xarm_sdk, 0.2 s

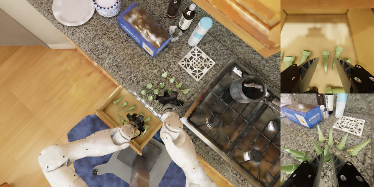R 600 178 67, 66 25 -71, 30 -95 -5, 18. L 388 242 -135, 44 -12 -89, -24 -97 1, 44. Camera 397 250 952, 13 7 -99, 51 -86 0
right.set_servo_cartesian([600.2, 177.6, 67.1, -176.0, -44.9, 14.8])
right.set_gripper_position(176)
left.set_servo_cartesian([387.9, 242.0, -135.0, 179.0, -27.2, -13.5])
left.set_gripper_position(431)

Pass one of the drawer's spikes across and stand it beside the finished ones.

right.set_servo_cartesian([609.7, 174.7, 58.6, -179.6, -44.9, 16.8])
right.set_gripper_position(0)
left.set_servo_cartesian([389.5, 244.0, -143.9, 180.2, -26.8, -12.0])
left.set_gripper_position(434)
